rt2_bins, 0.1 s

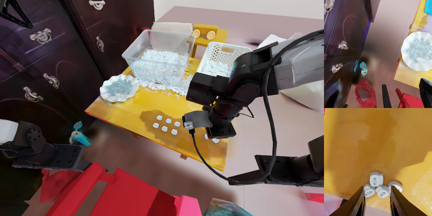R 101 -147 42, 0 -1 -100, 99 12 0, 34. L 277 450 313, 45 1 -89, 0 -100 -1, 98. Camera -80 -1 425, 59 6 -81, 6 -100 -2

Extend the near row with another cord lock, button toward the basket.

0 128 128 124 128 128 128 169 128 128 128 128 128 128 0
